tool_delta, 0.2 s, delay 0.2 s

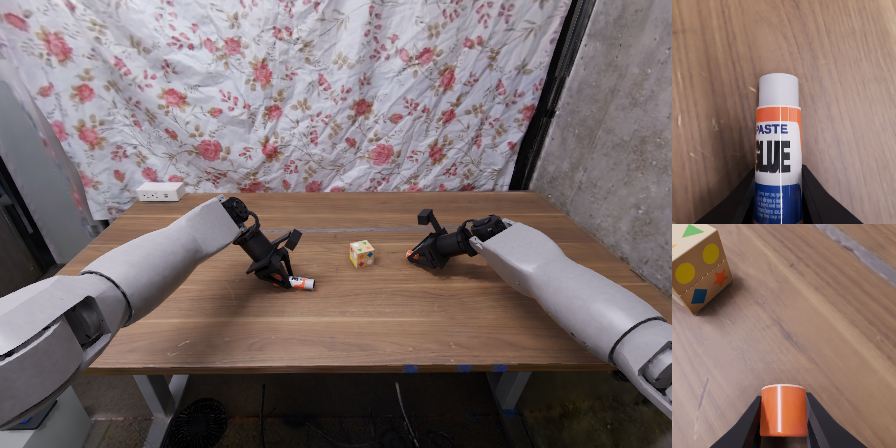R 208 530 709, -65 61 45, 57 -1 82, 26. L -115 533 611, 57 81 -11, -18 -1 -98, 26. Base. Camera 549, 0 52 85, 100 0 0

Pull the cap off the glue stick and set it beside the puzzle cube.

R500501500500500500531 L500498500500500500532 B500500500
